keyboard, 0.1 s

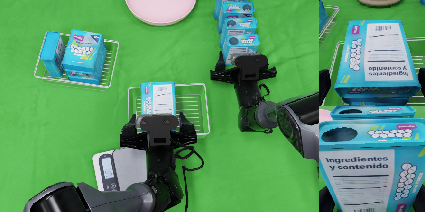R 206 919 531, -5 31 95, 100 -1 5, 81. L -6 856 329, -6 48 87, 100 2 5, 99. Camera 948, 0 92 39, 100 0 0

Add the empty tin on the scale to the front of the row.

R> z19 L> x5
